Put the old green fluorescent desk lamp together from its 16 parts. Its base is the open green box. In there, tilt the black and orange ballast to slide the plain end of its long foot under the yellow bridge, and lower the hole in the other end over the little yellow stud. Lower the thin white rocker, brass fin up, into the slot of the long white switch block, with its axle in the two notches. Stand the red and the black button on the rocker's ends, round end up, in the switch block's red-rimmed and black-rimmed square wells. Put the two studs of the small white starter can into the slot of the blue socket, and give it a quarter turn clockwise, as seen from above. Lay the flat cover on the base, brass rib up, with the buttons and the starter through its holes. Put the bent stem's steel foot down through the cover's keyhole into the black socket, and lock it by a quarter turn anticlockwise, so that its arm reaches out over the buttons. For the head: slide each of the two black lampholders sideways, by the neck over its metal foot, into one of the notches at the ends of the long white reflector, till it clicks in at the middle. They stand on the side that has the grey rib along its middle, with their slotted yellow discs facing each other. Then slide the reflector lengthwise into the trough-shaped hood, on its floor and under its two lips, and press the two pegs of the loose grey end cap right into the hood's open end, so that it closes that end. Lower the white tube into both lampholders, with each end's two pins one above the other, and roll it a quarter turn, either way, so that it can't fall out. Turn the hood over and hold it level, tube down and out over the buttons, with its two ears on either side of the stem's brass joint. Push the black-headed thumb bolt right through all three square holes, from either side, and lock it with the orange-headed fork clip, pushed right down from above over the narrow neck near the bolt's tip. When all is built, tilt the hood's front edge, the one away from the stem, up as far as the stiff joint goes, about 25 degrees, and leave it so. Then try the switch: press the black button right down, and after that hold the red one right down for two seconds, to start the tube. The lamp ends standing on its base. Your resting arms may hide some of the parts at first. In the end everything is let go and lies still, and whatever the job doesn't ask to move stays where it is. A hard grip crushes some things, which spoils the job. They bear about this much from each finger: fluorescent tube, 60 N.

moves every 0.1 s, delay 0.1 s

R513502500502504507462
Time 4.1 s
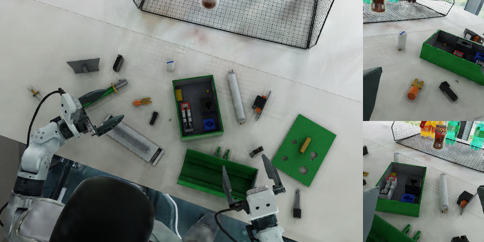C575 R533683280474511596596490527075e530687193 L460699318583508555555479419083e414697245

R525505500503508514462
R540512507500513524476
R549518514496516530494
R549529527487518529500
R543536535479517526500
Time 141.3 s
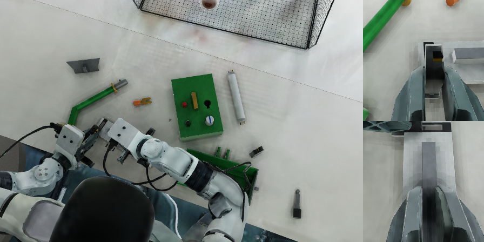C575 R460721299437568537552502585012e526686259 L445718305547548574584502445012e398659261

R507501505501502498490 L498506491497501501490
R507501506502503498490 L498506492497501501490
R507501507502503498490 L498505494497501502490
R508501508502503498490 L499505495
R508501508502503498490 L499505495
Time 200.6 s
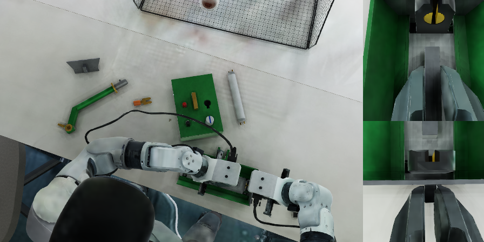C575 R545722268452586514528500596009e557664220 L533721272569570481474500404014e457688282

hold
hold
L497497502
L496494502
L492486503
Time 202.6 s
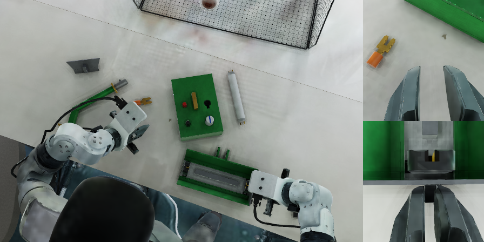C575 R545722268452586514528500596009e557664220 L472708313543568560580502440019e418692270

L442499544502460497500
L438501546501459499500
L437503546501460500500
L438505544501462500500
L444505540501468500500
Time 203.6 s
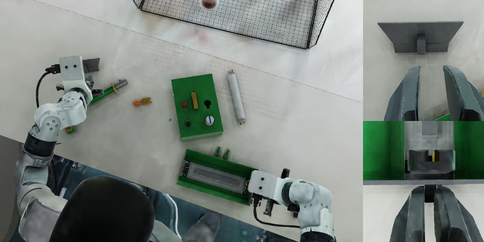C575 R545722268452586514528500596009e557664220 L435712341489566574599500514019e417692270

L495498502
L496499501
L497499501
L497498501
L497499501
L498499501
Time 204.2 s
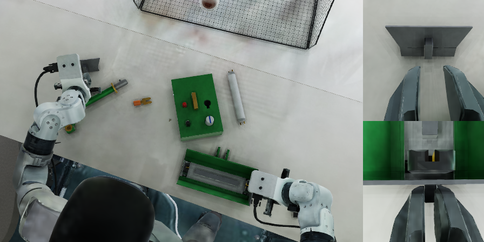C575 R545722268452586514528500596009e557664220 L434712342488566574599500515019e417691270

hold
hold
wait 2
L500506506500501500509
L500512510500501499509
L499515512500501500505
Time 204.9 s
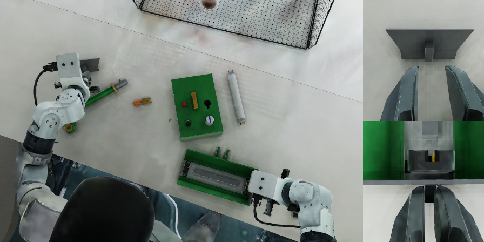C575 R545722268452586514528500596009e557664220 L434713343489566575599500514026e417691271

L499514510
L500511508
L500509507
L501507506
L501507505
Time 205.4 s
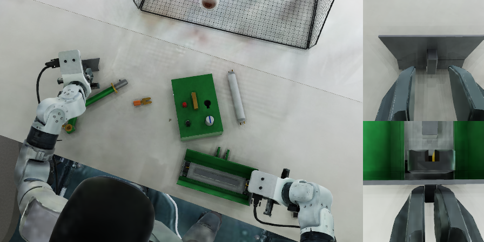C575 R545722268452586514528500596009e557664220 L433718348489565575599500514027e418690273

L501508505
L501508505
L502506504
L503503502
L503502500
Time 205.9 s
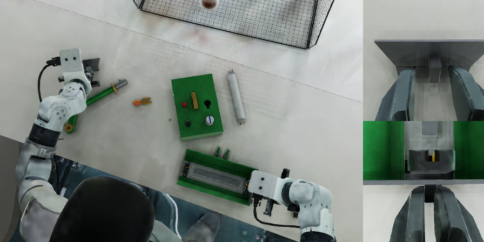C575 R545722268452586514528500596009e557664220 L432719349489566575599500514027e419690273

L503501500
L503501500
L503502499
L502501500
hold
hold
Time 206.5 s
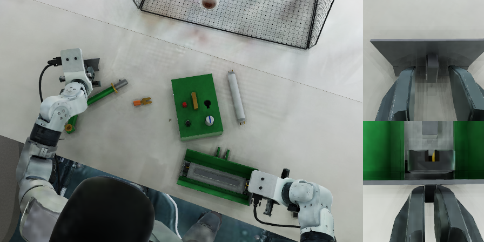C575 R545722268452586514528500596009e557664220 L433720349489566575599500514027e419690274

hold
hold
L500500500500500500473
L500500500500500500473
L500500500500500500487
L500500500500500500493
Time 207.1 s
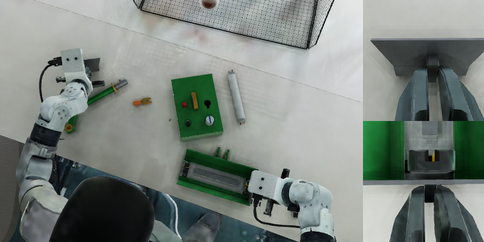C575 R545722268452586514528500596009e557664220 L433720349490566575599500514008e419690274

L500500500500500500493
L500500500500500500493
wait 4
L500498500
L500497500
L500496500
L500494500
L499487500
L499481500
L508476491503514497493
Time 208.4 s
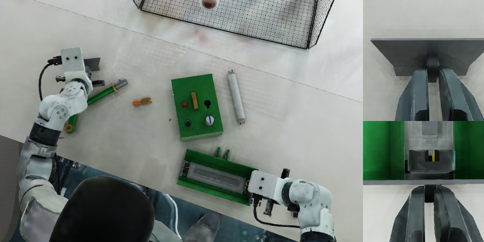C575 R545722268452586514528500596009e557664220 L433716349491566575599500512008e416688271

L518475482505529494493
L531476468507539492493
L541478460507542490493
L548479453508542489493
L550479450510541490493
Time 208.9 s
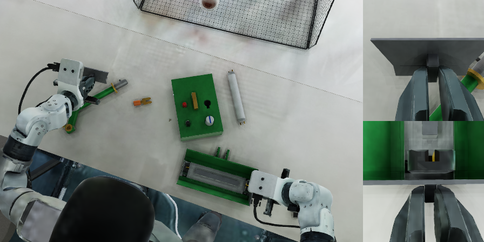C575 R545722268452586514528500596009e557664220 L448710332542558570589489456008e406684263

L551483447510540490493
L550486446510539491493
L549491445509538492493
L549496442508538493493
L549501441507538493493
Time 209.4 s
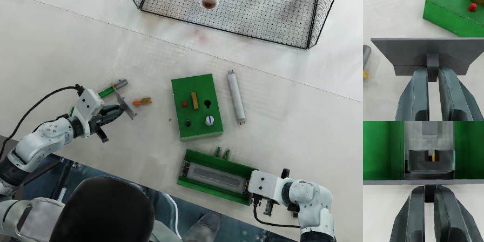C575 R545722268452586514528500596009e557664220 L471705308582542539548488413008e404684256

L548504440507539492493
L546511443507540492493
L543518446506541492493
L532532458505536495493
L523542466503531496493
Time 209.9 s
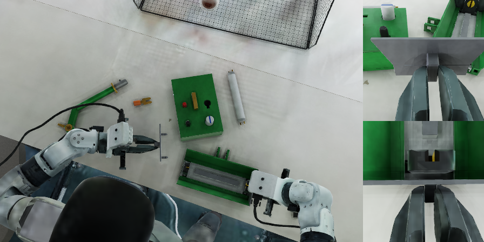C575 R545722268452586514528500596009e557664220 L491710288596528490490499401008e410690260

L512540478501521498493
L506534485501514499493
L500520491500507500493
L500509495
L499502497
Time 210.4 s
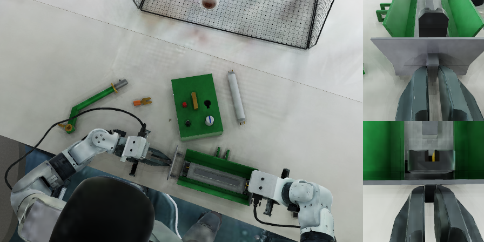C575 R545722268452586514528500596009e557664220 L494720283593527475473501404008e417695263

L500500498
L500500498
L500500498
hold
hold
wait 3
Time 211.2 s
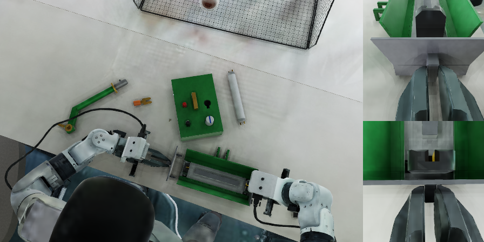C575 R545722268452586514528500596009e557664220 L494720283593527474473501404008e417696263

hold
L504500499
L507501498
L506501499
L503501501
L501501502
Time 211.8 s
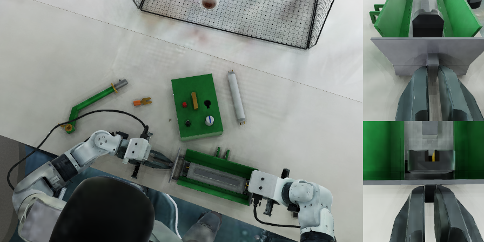C575 R545722268452586514528500596009e557664220 L495720282593526474473500404008e418696263

hold
hold
hold
L500500501
L501500500
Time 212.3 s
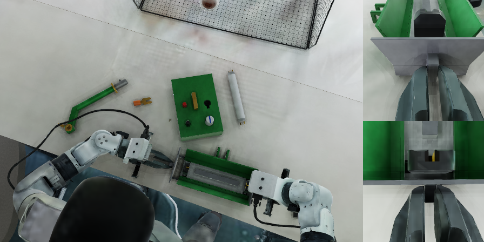C575 R545722268452586514528500596009e557664220 L495720282593526474473500404008e418696263

L502499499
L502499499
L503498498
L503498497
L503497497
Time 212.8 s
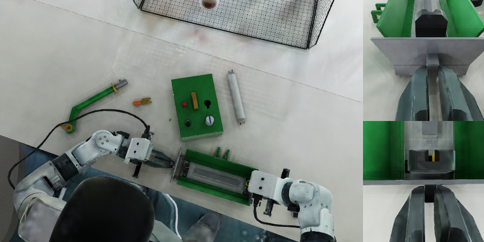C575 R545722268452586514528500596009e557664220 L496720282593527474473500404008e418696263

L502496497
L501497497
L501497496
L501498496
L501499496
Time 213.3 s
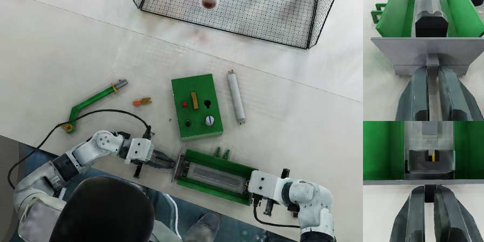C575 R545722268452586514528500596009e557664220 L497720282593528475474500403008e419696263

L501499498
L501499499
L502498500
L501497500
L501495500
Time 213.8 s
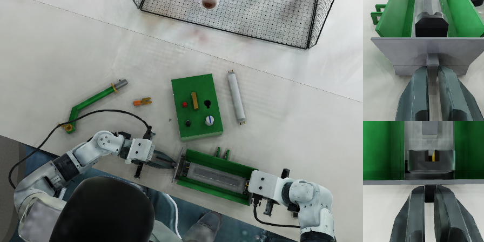C575 R545722268452586514528500596009e557664220 L497720282593527475474500404008e419696263

L501494499
L501494497
L500494497
L501496497
L502498498
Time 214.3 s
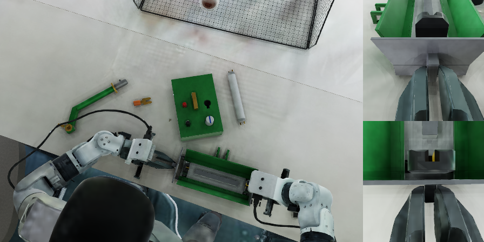C575 R545722267451586514527500596009e557664220 L497720282593528475474500403008e419696264

L502499499
L503500500
hold
hold
hold
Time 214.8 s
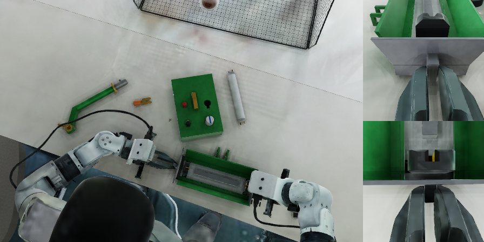C575 R545722267451586514528500596009e557664220 L498720282593527474473500404009e419697264

hold
L502499499
L503499498
L505498497
L506498497
R498500501 L506498496
R497501501 L506497496
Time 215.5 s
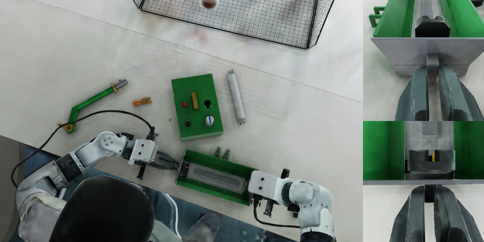C575 R545722267452586514528500596009e557664220 L499720281593527474473500404009e420697264

R496501502 L505497496
R495502502 L506496496
R494502502 L506496496
R495502502 L505497496
R494502502 L504497496
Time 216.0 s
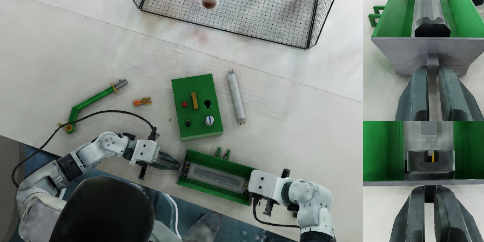C575 R546722267453587514529500596009e557663220 L499720281593528475474500403008e420697264

R494502502 L504497496
R494502502 L504497496
R494502502 L504497496
R494502502 L504497496
R494502502 L504497496
R494502502 L504497496
R494502502 L504497496
R494502502 L504497496
R494502502 L504497496
R494502502 L504497496
R497501501501500501514 L502499498500500500514
R501500500500500500509 L500501500500500501508
R501499500500500500505
R501498501 L498501501
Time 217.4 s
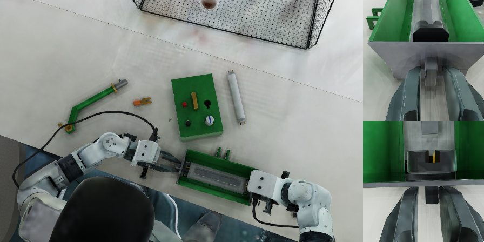C575 R546723267453587514530501595017e557663220 L500720281593528475474500404016e420697264

R500498502 L496499502
R499498502 L493497502
R500494501 L490493503
R502491501 L489489503
R502486501 L488488503
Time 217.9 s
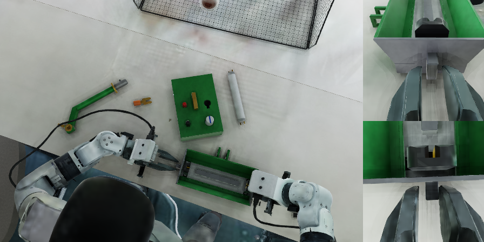C575 R547722267454588514530501595017e557662220 L497718282592529475474500404016e418695264

R502484501 L488487503
R503482500 L489483506513501495500
R502482500 L490479510527503491500
R501480507508510504500 L492474514538504488500
R499479515515522508500 L494470517541505488500
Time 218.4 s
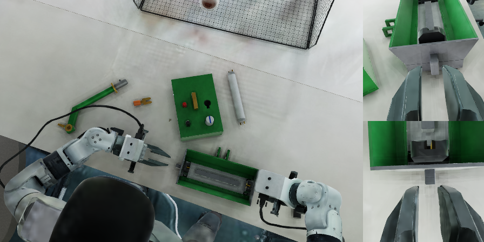C575 R549715266454587520538499593017e557656217 L493710285594527480472532410016e414692265

R496477526519530511500 L497468519541505488500
R493474537520532512500 L498468520541505488500
R491475547517534512500 L501470521541504488500
R490479551513535513500 L502471521541504489500e511503510
R488486557507536512500 L505473520540504489500e515505511
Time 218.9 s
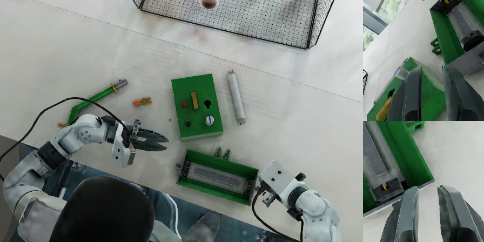C575 R547708281461572557575489565017e556653217 L493698292597521486475579444016e416691268

R487492560501535512500 L506476519540503489500
R486505558491531508500 L507483515536502490500
R487518552482527505500 L507488511532502492500
R492527543477521499500 L505493508524502494500
R497532534475516496500 L504496506517501496500
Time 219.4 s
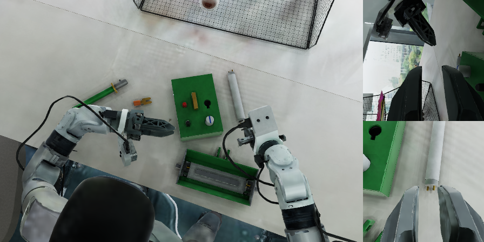C575 R538708312483576563597502524017e554666237 L498690297599512489487599495016e423694272

R502529521479509493500 L501499504509500498500
R504523513485505492500 L500499504504499499500
R507513506492503493500 L499498504
R503503504498501496500 L499497503
R502497504 L499496503
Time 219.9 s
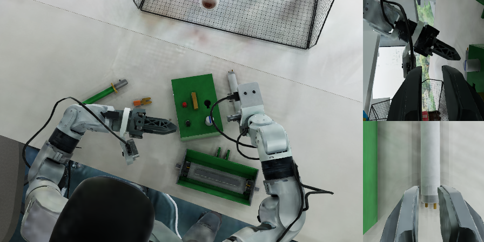C575 R539716315492587548598499517017e548668253 L498691297599512490488599501016e425694273

R499494506 L499496503
R499494506 L499497502
R498494505 L499498501
R498495505
R498496504
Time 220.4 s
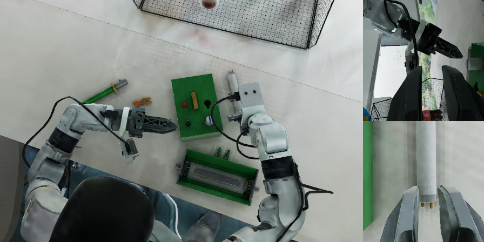C575 R539716316493587549598498518017e548668253 L498690298599511490489599501016e424694273

R499497503
hold
hold
hold
R499500500500500500522
R500500500500500500522
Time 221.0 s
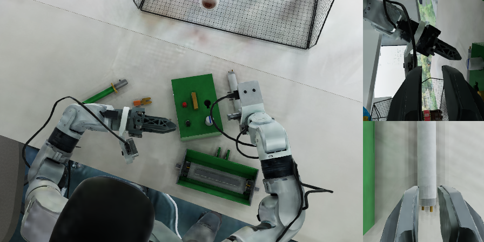C575 R539715317493586550598497518032e548668253 L498690298599511490489599501016e424694273

R500500500500500500512
hold
hold
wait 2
R499507504500500501500
R499513508
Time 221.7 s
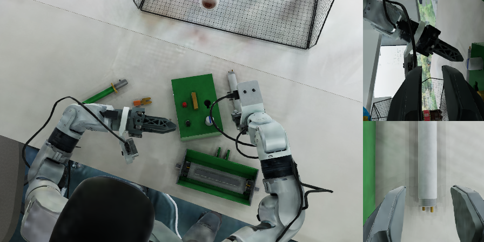C575 R538715317493586550598498518038e548668254 L498690298599511490489599501016e424694273

R500517509499500501500
R502515507
R502512505
R502510504
R501508504
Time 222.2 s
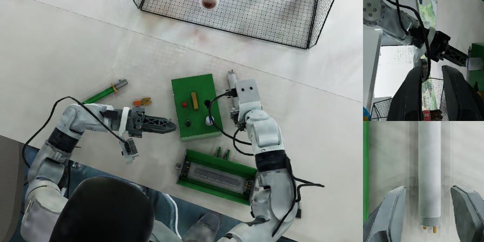C575 R538722320492586550598499518038e545670256 L498690298599511490489599501016e424694273

R501508504
R500508504
R500508504
R501506503
R501503501
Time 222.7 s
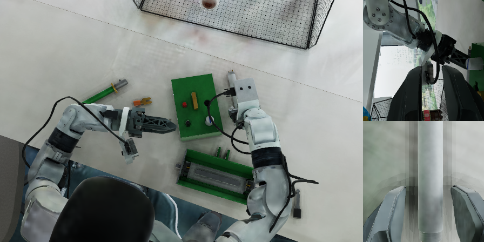C575 R538724322492586550598499518038e543670258 L498690298599511490489599501016e424694273

R501502500
hold
hold
R499501499500500500470
R500501499500500500470
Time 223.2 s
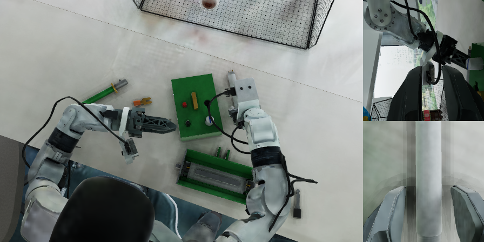C575 R538724322492586550598499518023e543671258 L498690298599511490489599501016e424694273

R499500500500500501483
R501501499500500501490
R501501499500500500490
R500500500500500500490
hold
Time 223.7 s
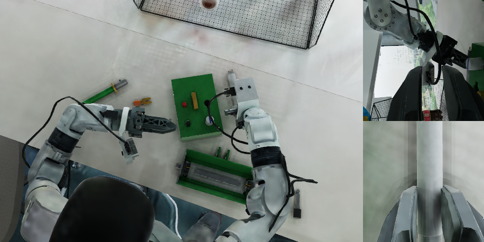C575 R538724322491586550598499519019e543671258 L498690298599511490489599501016e425694273

hold
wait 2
R501499499 L506501500500500500519
R500498499 L512502499500500500519
R500496500 L514503499500500500511
R498495501 L514503499
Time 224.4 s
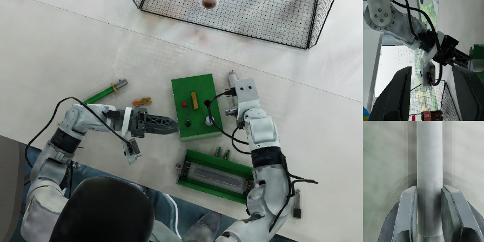C575 R538724322492587549598498519019e543670258 L500690297599511491489599501034e426695273

R499488501 L509501499
R499481501 L505501500
R509465490497497510490 L502501500
R517453478493493520490 L502501499
R513451462490491529490 L502501499
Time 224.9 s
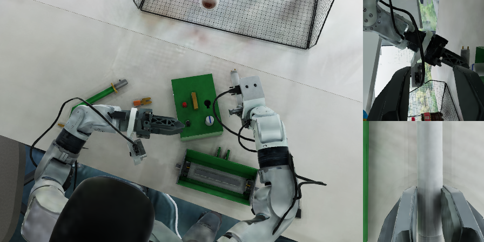C575 R543710317477586545597514522019e547663255 L502690297599511491489599501035e428695273

R500458452487490534490 L502501499
R479466448487490537490 L502500499
R465471449488491538490
R448478454489491540490
R436481461491491541490
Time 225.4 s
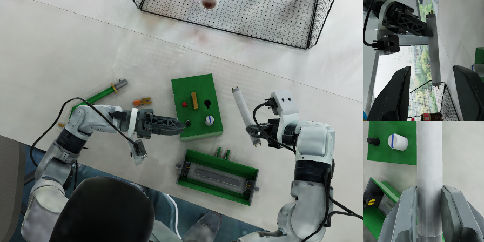C575 R532698295430567524571566524019e553657248 L502690297599511490489599501035e428695273

R437482476494493538490
R443482487496495534490
R458485497498497526490
R469488501499498520490
R484491503500500511490
